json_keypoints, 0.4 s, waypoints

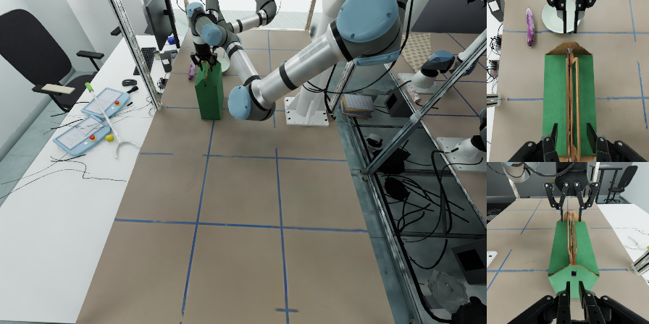R 617 -180 297, 2 71 -71, 100 -3 0, 19. L 618 23 312, -1 -17 -98, -100 2 0, 52. Camera 388 1115 996, 1 -56 -83, -100 -3 1
{"right": {"points": [614.7, -265.3, 381.5, 597.3, -179.9, 296.8, 635.9, -180.9, 296.6]}, "left": {"points": [618.7, 43.9, 430.6, 581.5, 24.0, 312.6, 653.8, 22.2, 312.3]}}

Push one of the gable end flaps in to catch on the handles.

{"right": {"points": [614.7, -265.4, 381.7, 597.7, -179.9, 297.0, 635.7, -180.9, 296.9]}, "left": {"points": [618.4, 37.0, 409.3, 581.0, 17.6, 291.2, 653.5, 15.6, 290.8]}}
